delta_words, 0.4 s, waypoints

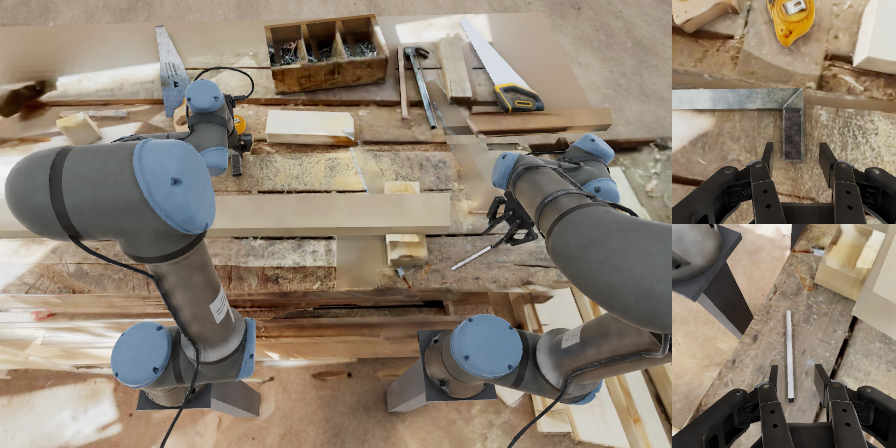R 408 913 460, -44 86 -24, -49 -1 87, 37. L -283 914 722, -4 96 26, 99 0 17, 45. Camera 989, 1 88 48, 100 -1 0

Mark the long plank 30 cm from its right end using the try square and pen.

R left 9 down 20 near 6 tipaway 0 close 1 L right 1 down 23 near 1 tipaway 0 close 1
